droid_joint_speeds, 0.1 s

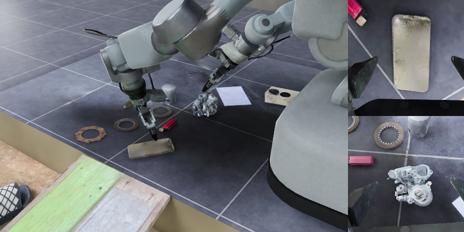R joints -52 57 -34 102 68 -21 55, 390 -65 121, 56 9 -82, 15 -99 -1, 101. L joints 28 -52 27 -63 27 -19 70, 415 244 69, -15 -22 -96, -81 58 0, 101. Camera -247 1051 734, 50 -71 -50, -82 -58 0

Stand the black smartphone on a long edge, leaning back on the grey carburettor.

[0.00, 0.00, 0.00, 0.00, 0.00, 0.00, 0.00, 0.00, -0.01, 0.01, 0.04, -0.01, -0.03, 0.02, -0.02, 0.00]
